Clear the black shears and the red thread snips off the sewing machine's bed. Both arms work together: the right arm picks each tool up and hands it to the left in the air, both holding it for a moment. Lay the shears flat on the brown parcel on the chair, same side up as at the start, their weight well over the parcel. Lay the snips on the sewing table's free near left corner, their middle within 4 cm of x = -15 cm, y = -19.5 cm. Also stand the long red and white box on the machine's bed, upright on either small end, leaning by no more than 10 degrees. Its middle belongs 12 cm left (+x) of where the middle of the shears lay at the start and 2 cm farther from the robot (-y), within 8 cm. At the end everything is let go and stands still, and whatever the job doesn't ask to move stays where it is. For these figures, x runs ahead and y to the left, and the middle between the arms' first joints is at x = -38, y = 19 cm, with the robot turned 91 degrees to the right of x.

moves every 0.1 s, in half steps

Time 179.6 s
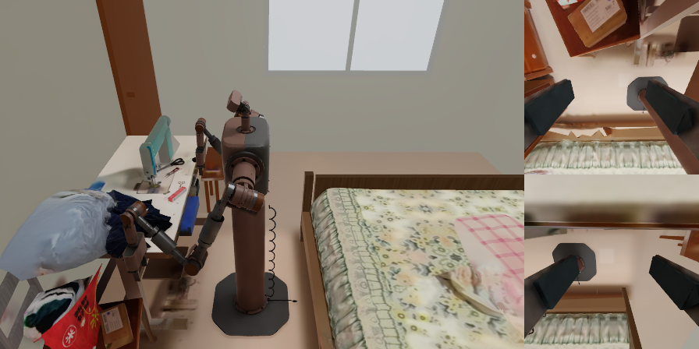C532 R404793724495600501500499600078e454783736 L369793516500600499504501600078e428773508

R492456504496486507467 L503474500502504504472
R485410509496474515468 L506448499502508510472
R456406526495476522486 L506438499501508511489
R430418541496478527500 L507436498501508511500
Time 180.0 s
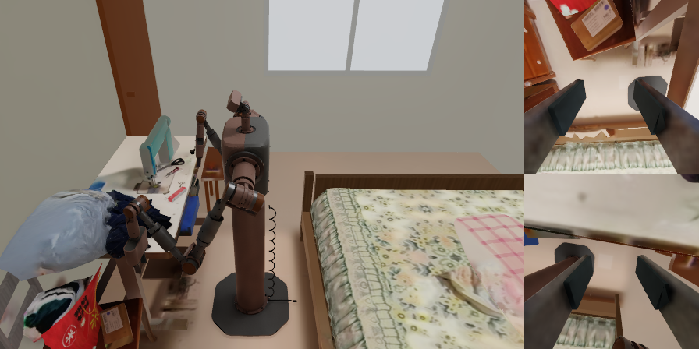C532 R398778726485599496483501599047e444778740 L370783516495600500510500600052e426771507

R421430549494478529500e462458565 L507436498503510513500
R422436550493478528500e475460568 L506436499503508513500
R421436555494478526500 L506434499503508513500
R420434553494480526500 L504436498501510511500
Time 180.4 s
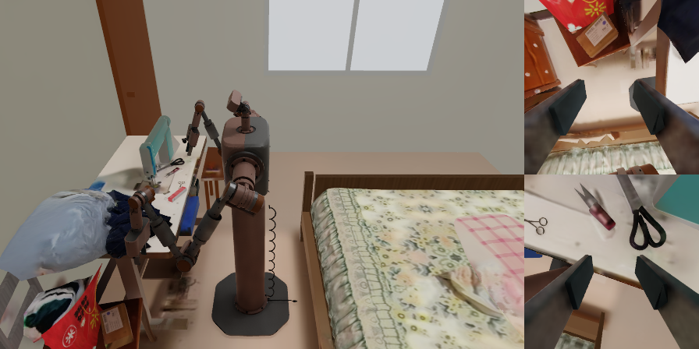C532 R381765735468594487465501594046e438771751 L372770516488599502517500599051e421767507

R455462530497490516500 L501464498502504507500
R487486513 L498488499
R502498504
R502500504
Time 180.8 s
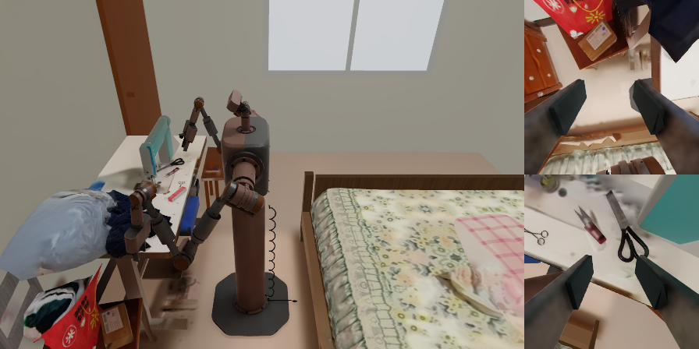C532 R377762739463592485463501593046e437769753 L372766516485599503518500598051e419766508

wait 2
R494512501500502500500e510506500
R477546499499506502500e535522498
R463586501499508502500e565538497
R466612503498510499500e581542496
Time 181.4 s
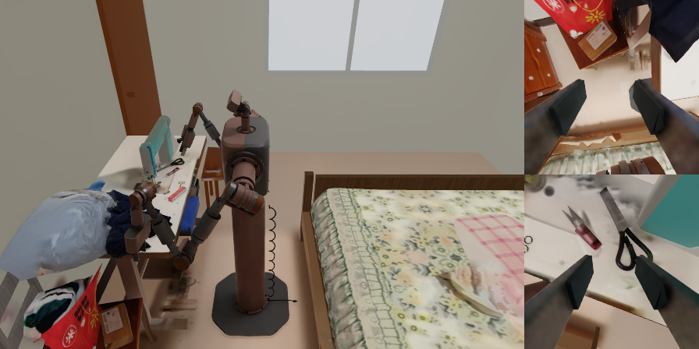C532 R371772739461591486467501594046e444773753 L372766516486599503518500598051e419766508

R475612505500510500500e581536496
R489580504501506498500e558524499
R499538502e526510500
R502510501
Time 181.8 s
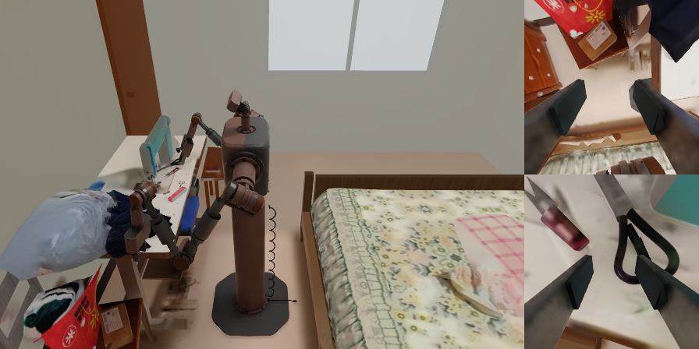C532 R369786739462591487470501595046e454777753 L372766516486599503518500598051e419766508

hold
hold
hold
R499500502500500500480
R497502503500500500480
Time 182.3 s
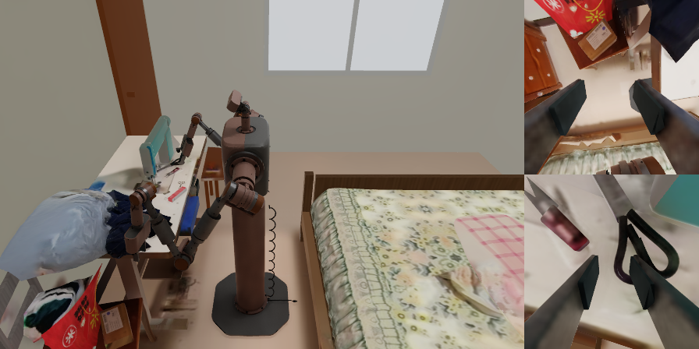C532 R369786739461591487470501595031e454777753 L372766516486599503518500598051e419766508

R496504502499500502492
R497504500
R499504502
R499504502
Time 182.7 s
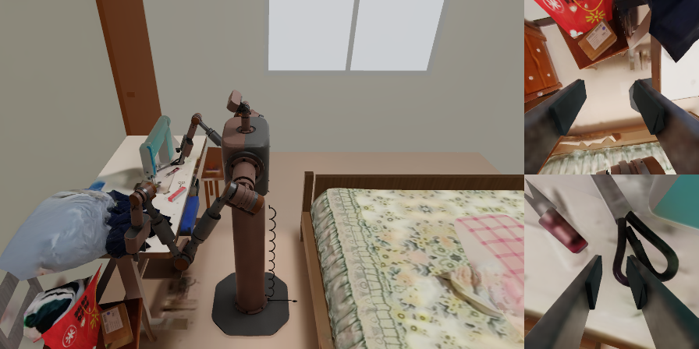C532 R368787739460591487470501595026e454778753 L372766516486599503518500598051e419766508

R499504502
R499504502
R499506502
R500506500
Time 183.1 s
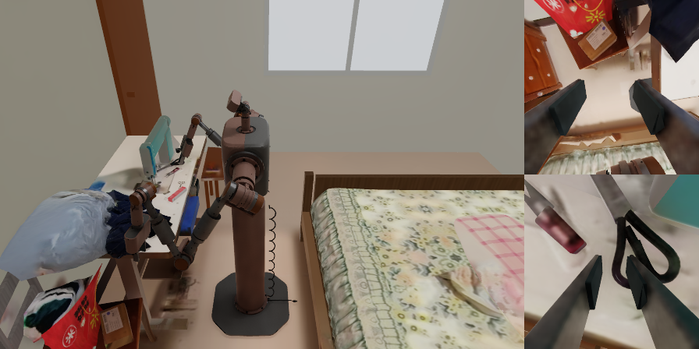C532 R368788739460591487470501595026e455778753 L372766516486599503518500598051e419766508

R500506500
R500504500
R500504500
R500504500
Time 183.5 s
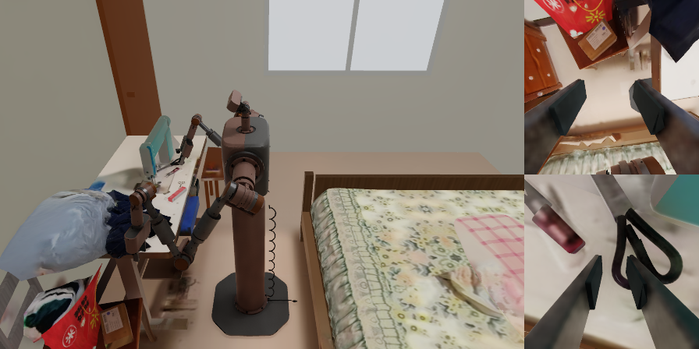C532 R368788739460591487470501595026e455778753 L372766516486599503518500598051e419766508

R500506500
R500506500
R500506500
R502506501
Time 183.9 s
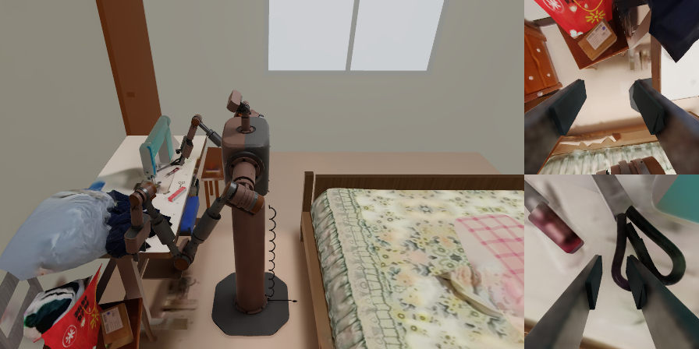C532 R368789739460591487470501595026e456778752 L372766516486599503518500598051e419766508

R502506501
R500506500
R500504500
R500504500
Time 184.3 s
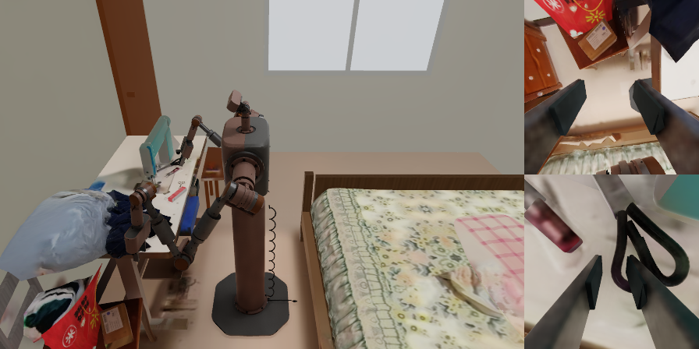C532 R368790739460591487470501595026e457779752 L372766516486599503518500598051e419766508

R500504500
R500506500
R500500500
R500500500
hold
hold
R500500500
R500498500
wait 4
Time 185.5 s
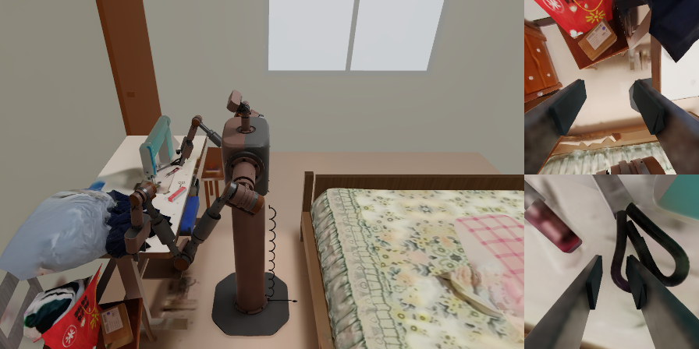C532 R368790739460591487470501596025e457779752 L372766516486599503518500598051e419766508

R500500500500500500474
R500500500500500500474
R500500500500500500486
R500500500500500500486
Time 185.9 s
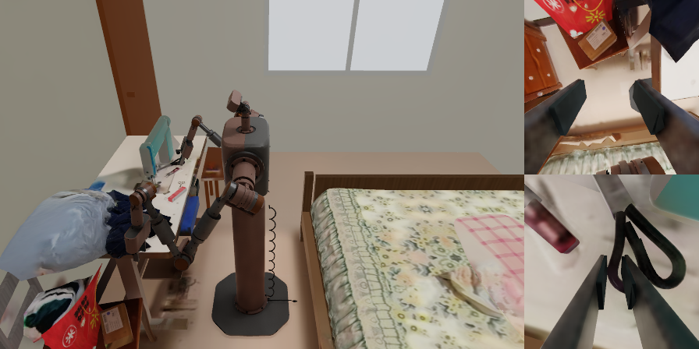C532 R368790740460591488471500596015e456778752 L372766516486599503518500598051e419766508

R500500500500500500486
R500474500
R500448500
R518438497500484500490
R539436493500468503490
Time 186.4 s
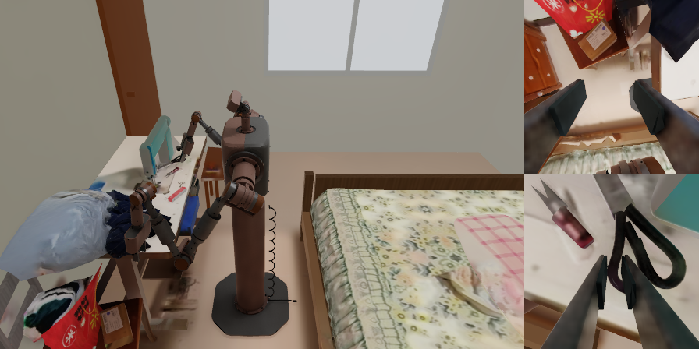C532 R371782738463592484463502593015e452776755 L372766516486599503518500598051e419766508

R548438495499464502490
R548438495499464502490
R549436494502464501490
R549436494502464501490
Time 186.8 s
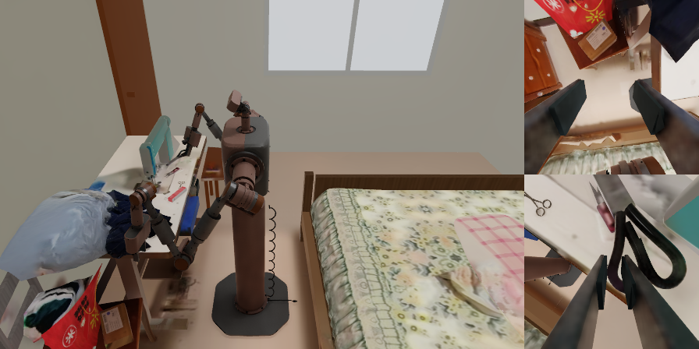C532 R382770737469592474439502579015e449771760 L372766516486599503518500598051e419766508

R525462498499480502490
R504488501
hold
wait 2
L491498514499506502500e496498502
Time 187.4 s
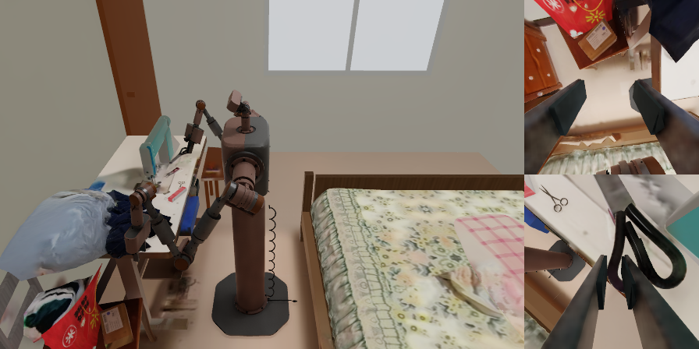C532 R384766736470591472434502575015e447769762 L372766516485599503519500598051e419765508

L467492550501524508500e489492504
L443482601504546517500e479484506
L435476654507564524500e470476509
L444474700508578525500e464468512
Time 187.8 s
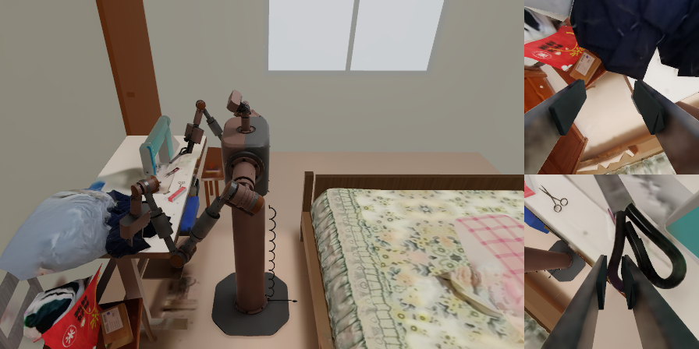C532 R384766736470591472434502575015e447769762 L361763540475596514553501585051e415762509

L474478730511586522500e460464517
L513486746514588517500e459460518
L557498746514588511500e461458519
L588508717513580506500e463460519
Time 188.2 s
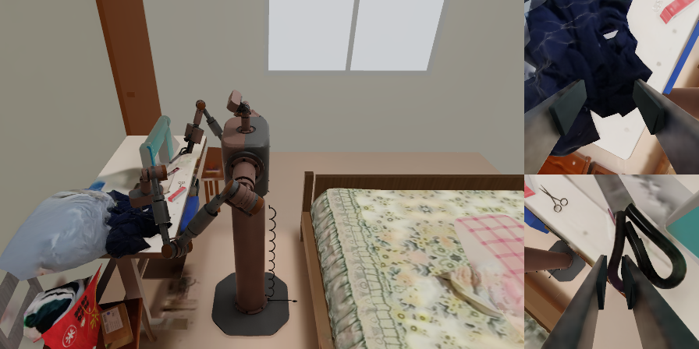C532 R384766736470591472434502575015e447769762 L366760590481590539593503538051e407754513

L607518684512570502500e469462519
L609524641510556498500e474468515
L590524598507542495500e483476512
L556516554503524497500e488484508
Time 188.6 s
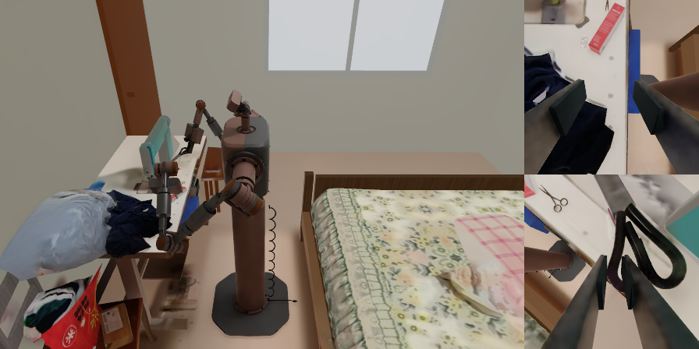C532 R384766736470591472434502575015e447769762 L385764616499587549600500502051e402748515

L522506518501508498500e496494502
L505502504
hold
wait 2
R498502490e495500496
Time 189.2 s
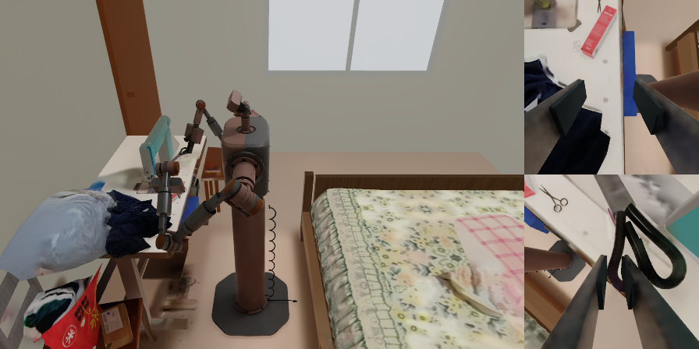C532 R384766736470591472434502575015e446770761 L387765618501587549600500499051e402748516

R491506461498496499490e487504484
R485512420497492497490e473508467
R481516381495488496490e462510448
R482516348495486496490e452510435
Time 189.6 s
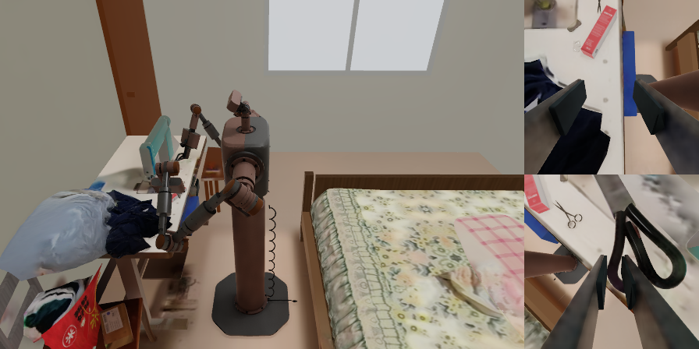C532 R381769719473591468432505573015e441771754 L387765618501587549600500499051e402748516

R489512328497484497490e447506426
R501508309498480499490e441502415
R515504302500478500490e442498410
R530498307502476501490e443490409
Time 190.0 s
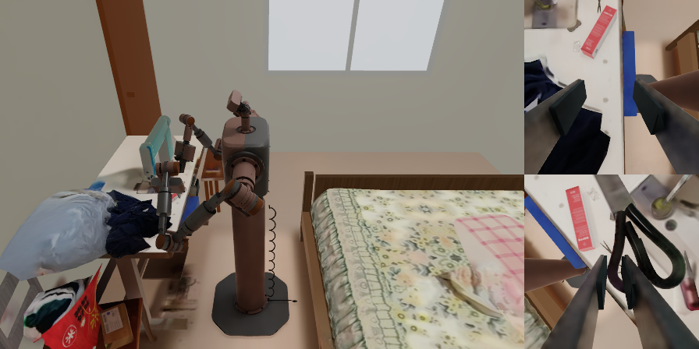C532 R382770681479591464424508564015e430771737 L387765618501587549600500499051e402748516

R542498320503478503490e447486413
R551496335503478505490e454482418
R554498358505480507490e462482427
R550498389505484507490e470482439
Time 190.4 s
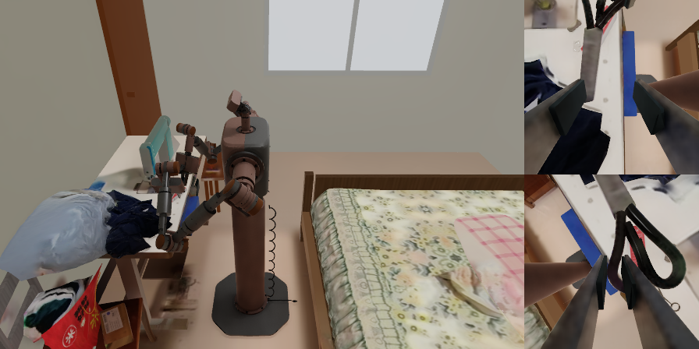C532 R392770649481591464416504554015e421768722 L387765618501587549600500499051e402748516

R542498421503486505490e478486454
R528500453502492504490e489492473
R511500480e493496489
R503500497
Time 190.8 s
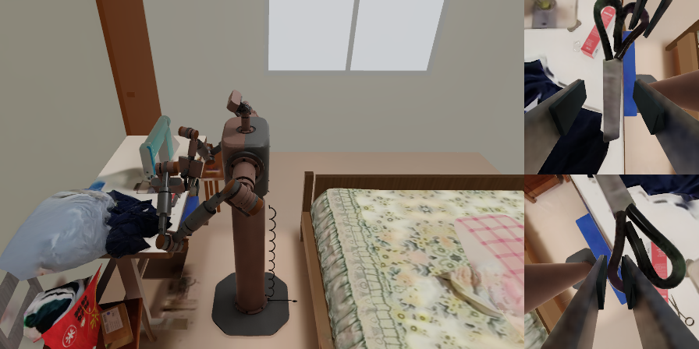C532 R397770641481591464413501550015e419767717 L387765618501587549600500499051e402748516

hold
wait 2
R499490502
R496478505
R495472506500498500490
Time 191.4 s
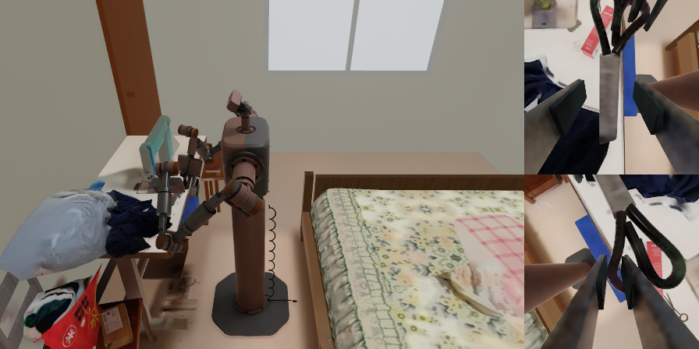C532 R396767642480591464413501550015e417765716 L387765618501587549600500499051e402748516

R495470506
R496482502
R497494500
hold
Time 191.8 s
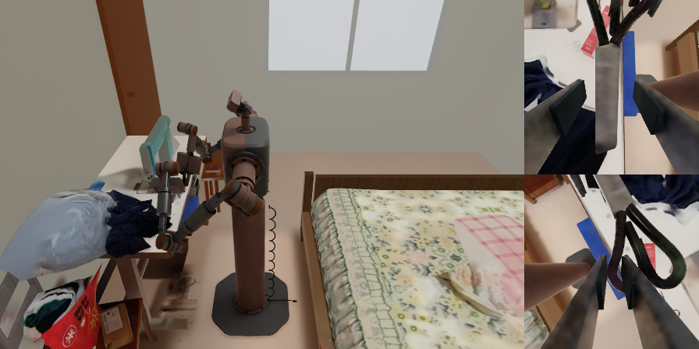C532 R395764642480591464413501549015e415763715 L387765618501587549600500499051e402748516

hold
L498500499500500500460
L500498500500500500460
L500500500500500500469
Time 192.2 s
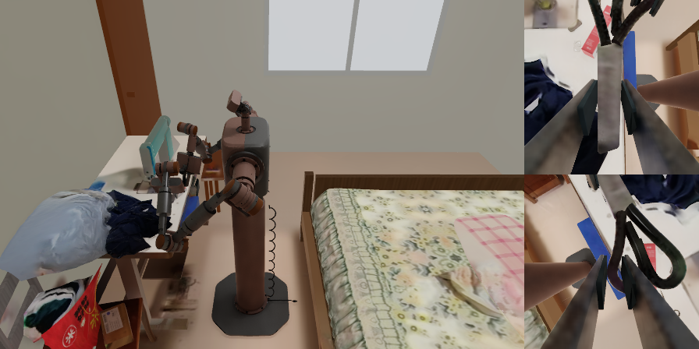C532 R396764642481591464413501549015e415763715 L387765618500587549600500499023e402748516

L500500500500500500478
L500500500500500500478
L500500500500500500478
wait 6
R500500500500500500514
R500500500500500500509
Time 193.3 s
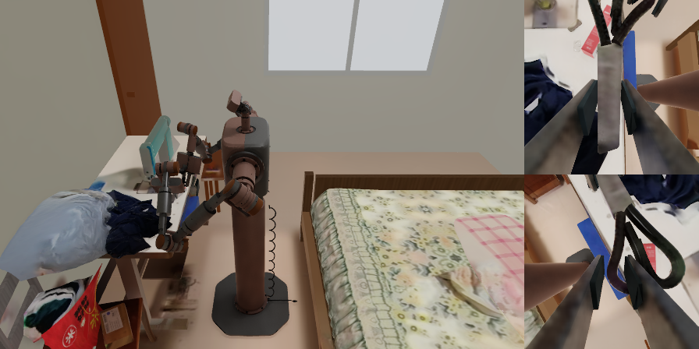C532 R396764642481591464413501549023e415763715 L387765618500587549600500499023e402748516

hold
hold
hold
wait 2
R501474498
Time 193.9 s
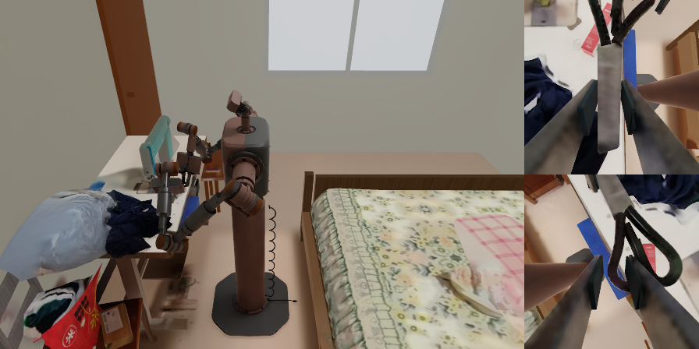C532 R396763642480591464413501549023e415762715 L387765618501587549600499500023e402748516

R500448500
R499442530
R499446561
R497450576
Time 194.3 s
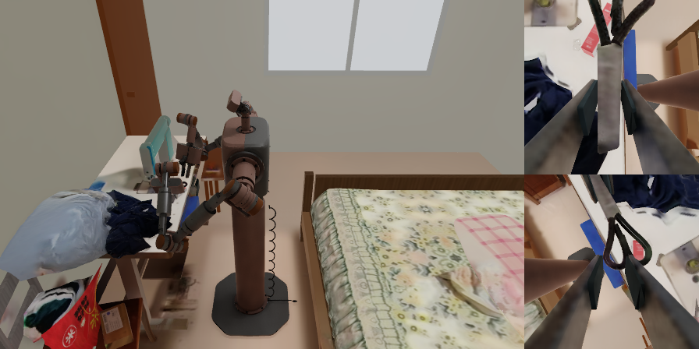C532 R396753649481591464413501549023e410757714 L387765618501587549600499500023e402748516

R499450577
R499470546e491488505
R498490512e499498494
hold
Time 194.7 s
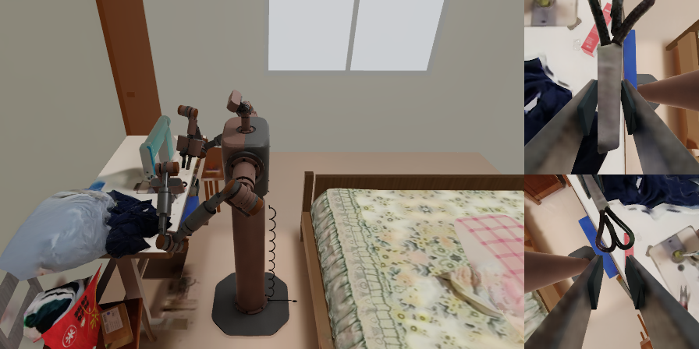C532 R395747657480591463413501549023e408754716 L387765618501587549600499500023e402748516

hold
hold
L498500493e501502496
L491502477e506508487
L481506454499500494490e513516475
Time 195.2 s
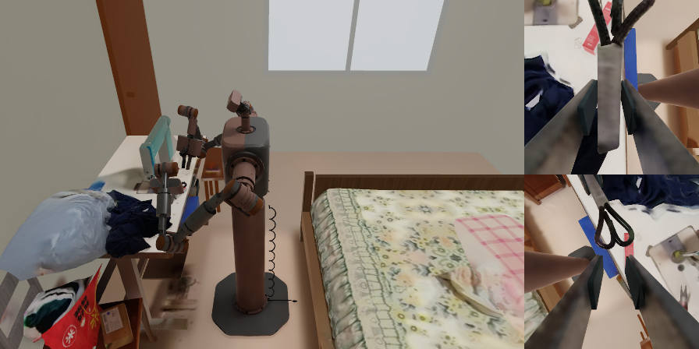C532 R395747657480591463413501549023e408754716 L386765615501587549600499499023e403749514

L473510429499500492490e523524462
L469514405499498492490e532530449
L470518382502498491490e541534438
L473520363503500490490e550538430
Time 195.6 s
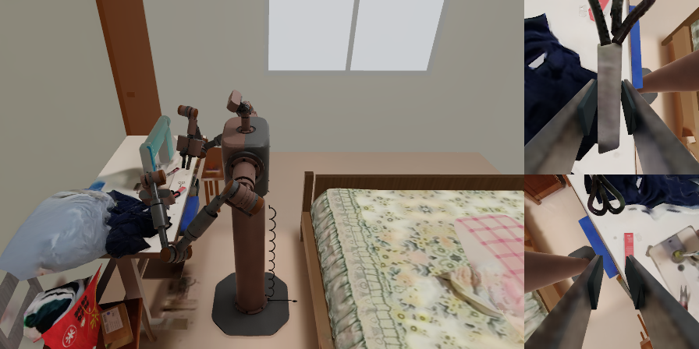C532 R395747657480591463413501549023e408754716 L380768594507587549600493498023e409755503

L478520347502500491490e557536428
L490520336504500493490e562532424
L501520325502502494490e569530422
L515516321503504497490e574524423
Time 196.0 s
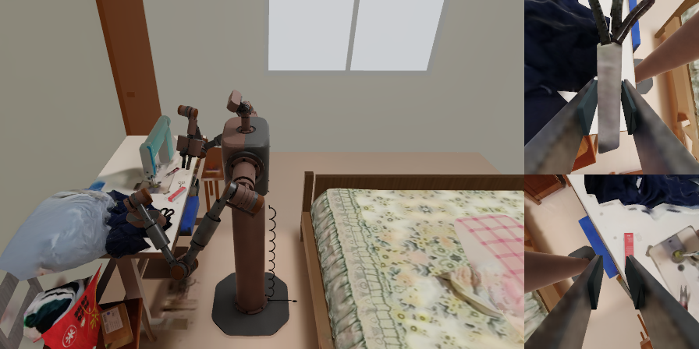C532 R395747657480591463413501549023e408754716 L379772560513585551599489494023e422761488

L527510320503504500490e575518425
L539508327502504501490e577512429
L548500335502506504490e575506434
L552494349499508507490e571500439
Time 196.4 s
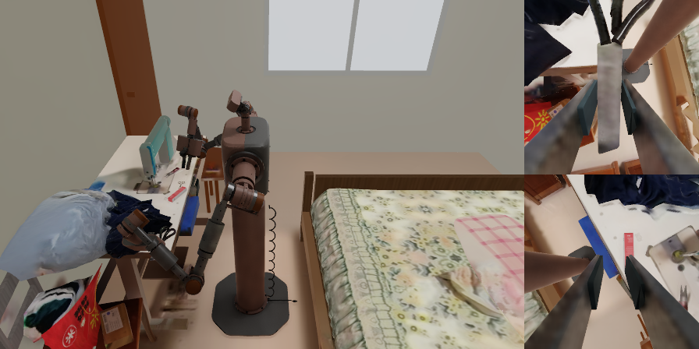C532 R395747657480591463413501549023e408754716 L387773526514585552599492487023e437763475

L556490362498508509490e564494444
L555486382498508509490e558492452
L550484401496508507490e547490461
L544486422496506505490e538490469
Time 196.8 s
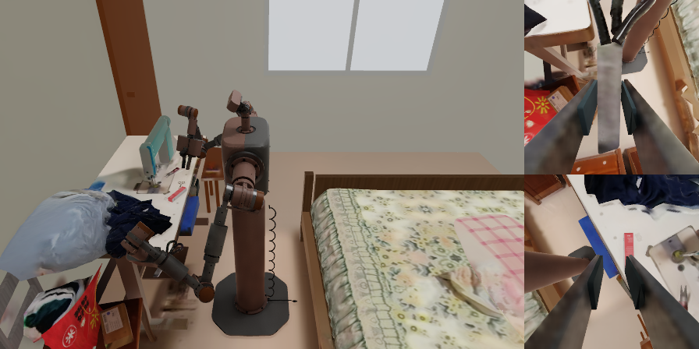C532 R395747657480591463413501549023e408754716 L398770503512586549598497480023e448762466

L533488444496504505490e528492479
L520494467e517496488
L509498486e507498495
hold
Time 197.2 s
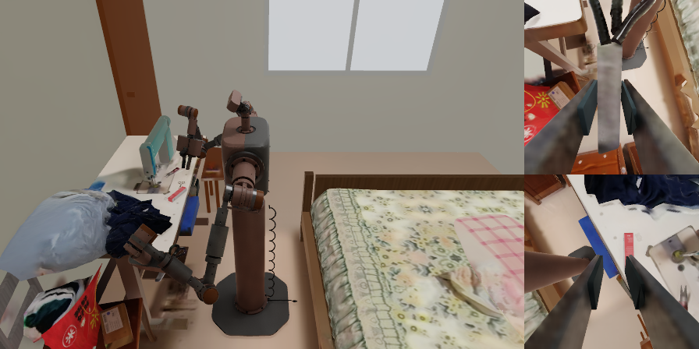C532 R395747657480591463413501549023e408754716 L402769497511587548598499479023e451761463

hold
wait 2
L493502502503500500490e499500502
L472508508507494501490e495504506
L445518514513484500490e491508514
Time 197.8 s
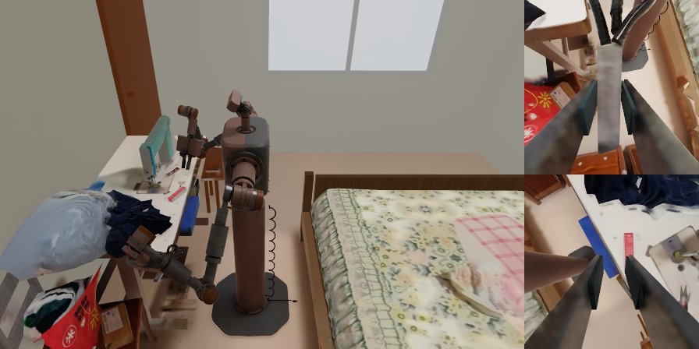C532 R395747657480591463413501549023e408754716 L398770498509585551598500482023e451762464

L419528516518476500490e488510518
L396542516521470499490e484512523
L379558512521464499490e479514529
L368578506520460498490e475516534
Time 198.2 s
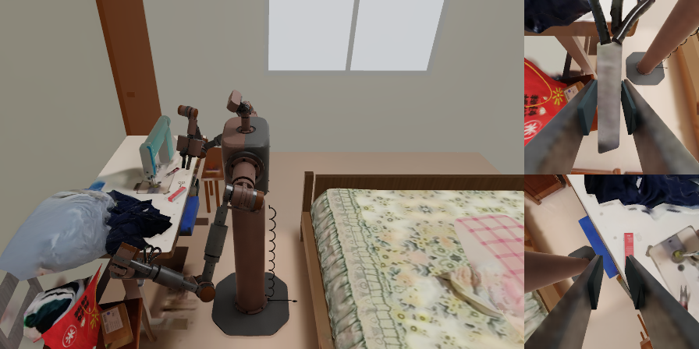C532 R395747657480591463413501549023e408754716 L375780501495577564600502506023e447764469

L368600497515458494490e474516535
L371620493509458495490e471514538
L384640487504460493490e471514541
L402656484498464493490e470512543
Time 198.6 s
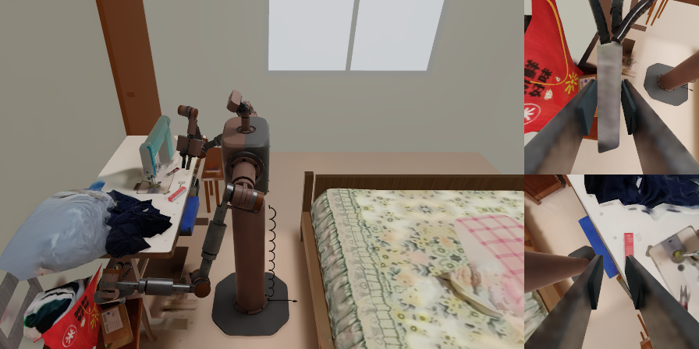C532 R395747657480591463413501549023e408754716 L350806498478574563594498535023e442767476

L424664482492468491490e471512541
L446664484488474490490e471508541
L466658488485480490490e474506538
L482644490484484492490e476506535
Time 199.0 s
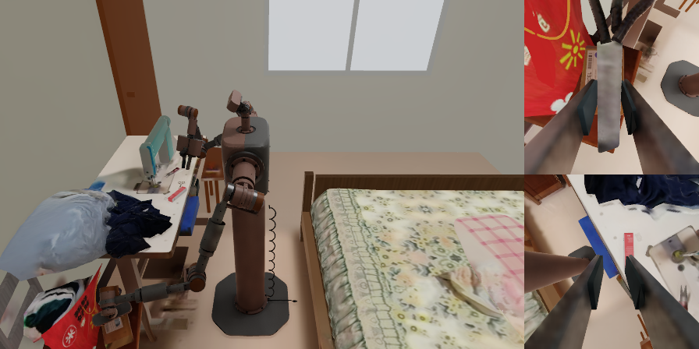C532 R395747657480591463413501549023e408754716 L339839494472581551586497552023e436769484

L496626492482490493490e482504532
L501600496484494494490e483502527
L504572498488498495490e486500520
L506542499494500498490e491500511
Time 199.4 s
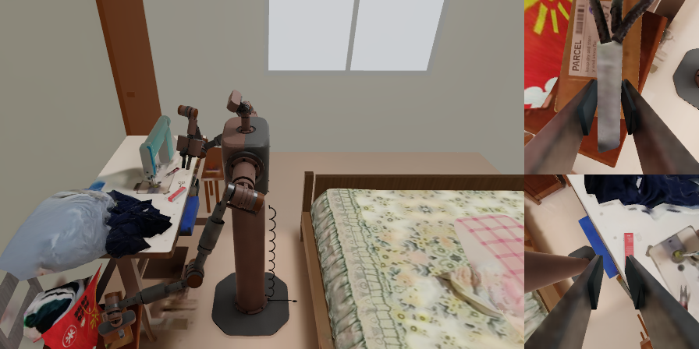C532 R395747657480591463413501549023e408754716 L339857493474587542584499555023e433770489

L502516501e496500505
hold
hold
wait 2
R496500502e502502501
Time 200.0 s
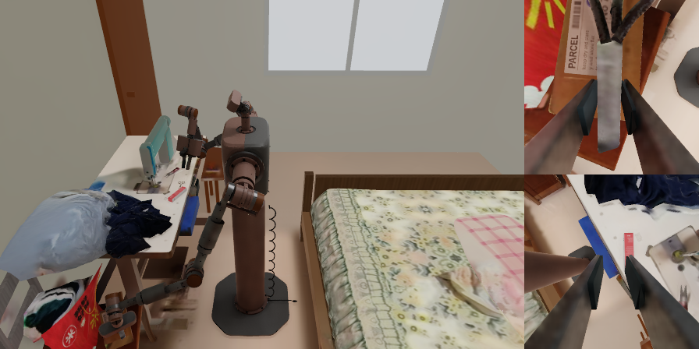C532 R395747657480591463413501549023e408755716 L340859493474587542584499555023e433770490

R489500504496498499500e506508505
R478502511493498499500e515518510
R466506519488500498500e523526513
R457510527487500497500e530532517
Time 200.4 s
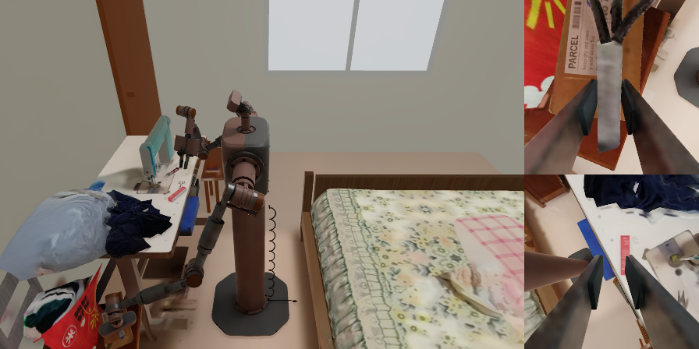C532 R391748660481589458411503546023e411758718 L340859493474587542584499555023e433770490

R447516539484500497500e536536522
R441524553484502500500e544540526
R437536570486504501500e550542528
R437546583486506501500e553542530
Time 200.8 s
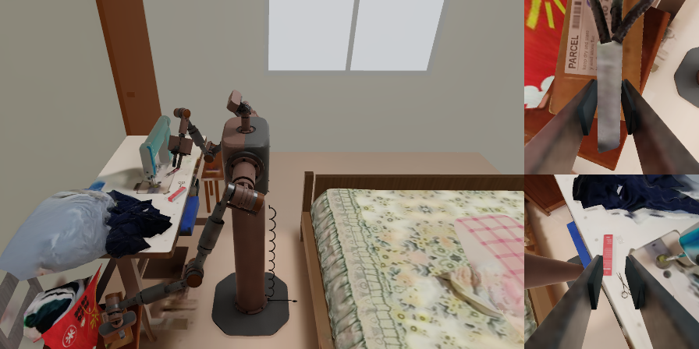C532 R378753671480584449411506544023e420766723 L339859493474587542584499555023e433770490

R441554597489508501500e555540530
R448564607493508502500e555538530
R457572618496508505500e560536531
R469576622499508504500e560532531
